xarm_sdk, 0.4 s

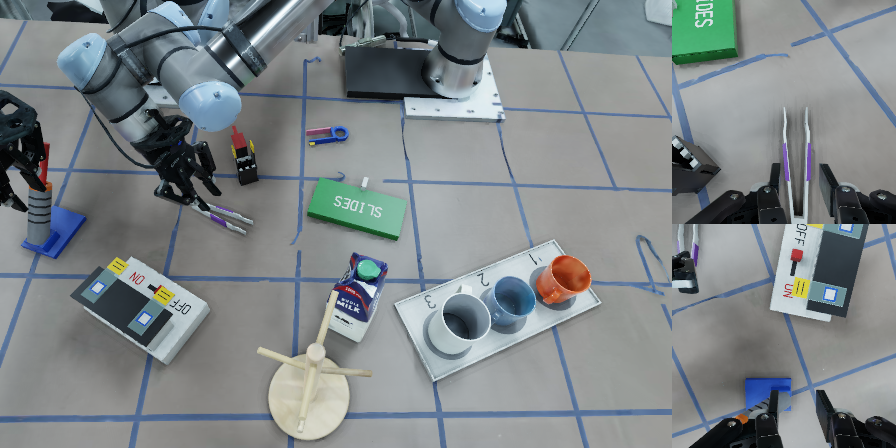R 523 -389 227, 5 -2 -100, 94 -32 5, 35. L 409 -179 57, 21 46 -86, 91 -42 0, 35. Camera 881 -1 772, -51 8 -86, 2 100 8
right.set_servo_cartesian([523.1, -389.3, 227.5, 176.9, 0.1, 71.1])
right.set_gripper_position(338)
left.set_servo_cartesian([409.3, -179.1, 57.2, -179.9, -30.4, 64.9])
left.set_gripper_position(339)

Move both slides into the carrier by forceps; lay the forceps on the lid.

right.set_gripper_position(332)
left.set_servo_cartesian([413.9, -170.7, 41.6, -180.0, -30.1, 65.3])
left.set_gripper_position(424)
